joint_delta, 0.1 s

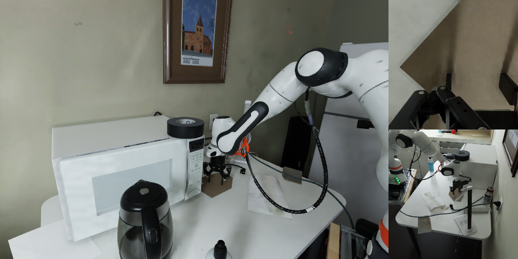R joints -40 45 21 -105 -28 147 -113, 606 -205 10, 3 -2 -100, -93 -37 -2, 64. Camera 191 545 551, 58 -76 -30, -79 -61 4

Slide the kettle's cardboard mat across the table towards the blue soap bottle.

R498506489466495527516499
